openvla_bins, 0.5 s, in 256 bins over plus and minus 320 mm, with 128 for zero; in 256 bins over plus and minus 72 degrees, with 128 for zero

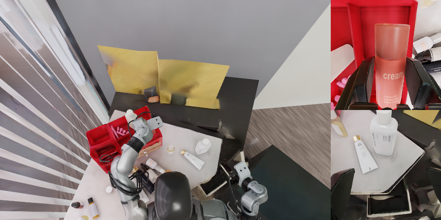R 296 265 898, -39 -34 85, 88 -42 24, 82. L -91 115 946, 7 32 95, 45 83 -31, 33. Camera 1120, 0 -47 -88

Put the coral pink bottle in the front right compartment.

128 128 128 128 128 128 255 130 126 138 128 128 128 0
